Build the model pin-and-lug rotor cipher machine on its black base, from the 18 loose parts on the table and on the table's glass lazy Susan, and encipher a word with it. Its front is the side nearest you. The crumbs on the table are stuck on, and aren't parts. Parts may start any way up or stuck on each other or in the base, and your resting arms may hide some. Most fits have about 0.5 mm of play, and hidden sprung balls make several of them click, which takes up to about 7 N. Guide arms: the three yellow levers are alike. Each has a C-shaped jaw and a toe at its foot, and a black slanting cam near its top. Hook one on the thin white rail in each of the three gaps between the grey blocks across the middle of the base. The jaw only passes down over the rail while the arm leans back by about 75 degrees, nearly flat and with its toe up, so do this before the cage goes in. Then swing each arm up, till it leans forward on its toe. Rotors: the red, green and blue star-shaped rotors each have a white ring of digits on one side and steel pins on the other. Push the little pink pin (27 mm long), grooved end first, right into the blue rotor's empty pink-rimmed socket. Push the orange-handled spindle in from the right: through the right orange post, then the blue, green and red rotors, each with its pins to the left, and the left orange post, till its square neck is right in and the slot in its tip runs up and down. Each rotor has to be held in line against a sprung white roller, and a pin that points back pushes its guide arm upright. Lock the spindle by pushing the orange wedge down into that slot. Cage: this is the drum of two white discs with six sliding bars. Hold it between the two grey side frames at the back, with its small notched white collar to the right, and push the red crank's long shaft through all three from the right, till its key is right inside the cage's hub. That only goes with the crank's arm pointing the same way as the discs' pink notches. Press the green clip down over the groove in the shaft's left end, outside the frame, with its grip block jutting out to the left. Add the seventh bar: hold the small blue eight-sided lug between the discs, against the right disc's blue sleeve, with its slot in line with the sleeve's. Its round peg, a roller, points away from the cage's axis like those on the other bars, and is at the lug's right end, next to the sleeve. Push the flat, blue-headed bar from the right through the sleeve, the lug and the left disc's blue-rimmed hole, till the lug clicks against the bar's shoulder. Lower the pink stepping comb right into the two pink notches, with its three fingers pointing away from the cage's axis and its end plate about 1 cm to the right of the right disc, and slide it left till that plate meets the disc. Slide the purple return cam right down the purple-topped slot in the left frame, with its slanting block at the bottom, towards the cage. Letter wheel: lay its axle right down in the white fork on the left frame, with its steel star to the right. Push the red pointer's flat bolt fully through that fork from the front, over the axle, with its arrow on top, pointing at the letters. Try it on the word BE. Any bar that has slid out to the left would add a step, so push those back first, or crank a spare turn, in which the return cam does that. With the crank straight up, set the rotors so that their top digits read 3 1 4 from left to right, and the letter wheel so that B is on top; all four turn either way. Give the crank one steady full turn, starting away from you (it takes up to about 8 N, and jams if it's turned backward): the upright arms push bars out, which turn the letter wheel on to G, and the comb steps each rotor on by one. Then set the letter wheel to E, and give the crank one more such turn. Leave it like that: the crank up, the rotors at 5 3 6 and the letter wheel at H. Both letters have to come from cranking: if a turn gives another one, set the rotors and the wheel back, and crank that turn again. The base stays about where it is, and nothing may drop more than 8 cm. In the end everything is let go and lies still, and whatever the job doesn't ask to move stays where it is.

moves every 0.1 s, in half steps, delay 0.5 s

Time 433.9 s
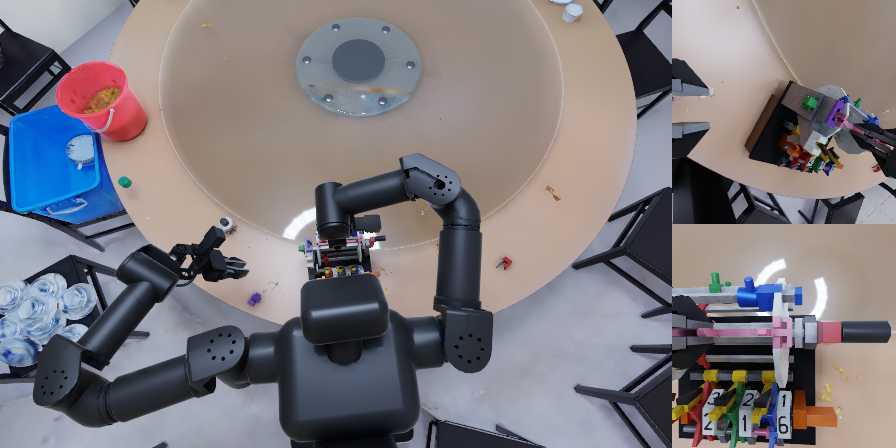C571 R498770329501600500509500400006e556672329 L426764308565576505545467417024e372685231

R494500500
R494500500
R494498498
R494498498
R494500500
R494500500
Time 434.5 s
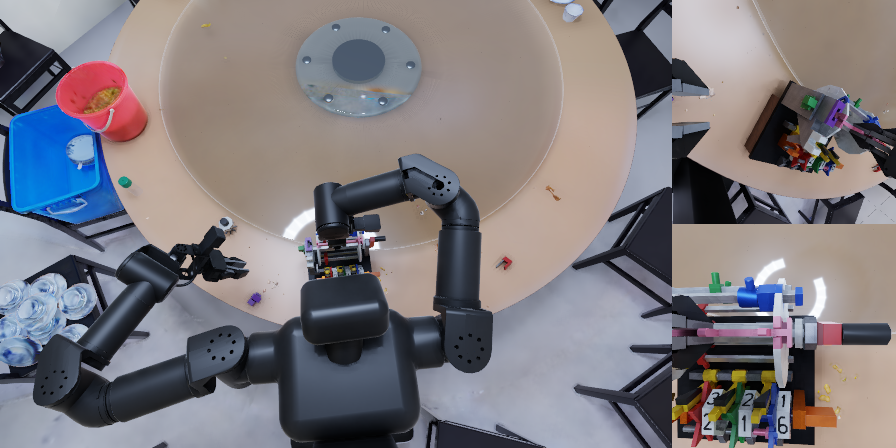C571 R498770329502600500509500400006e556672329 L426764308565576505545467417024e372685231

R494498500
R494498500
R494500500
R494500500
R494498500
R494498500
R494500498
R494500500
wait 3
R496500500
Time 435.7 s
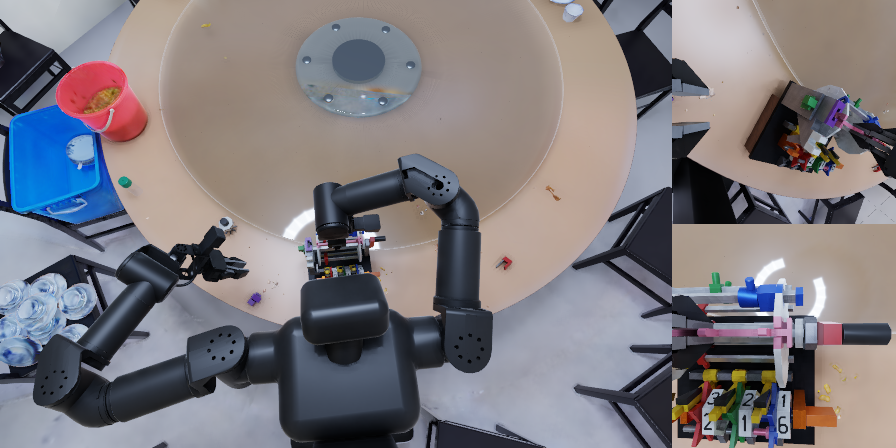C571 R498770329501600500509500400006e555672328 L426764308565576505545467417024e372685231

R492498500
R492498500
R494500500
R494498500
R494498500
R494498500
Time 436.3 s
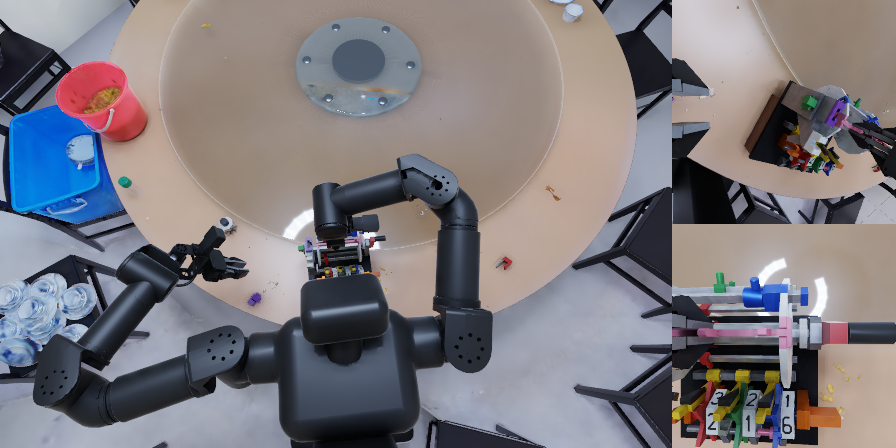C571 R497770329501600500509500400006e555672328 L426764308565576505545467417024e372685231

R494498500
R494498500
R494498500
R494498500
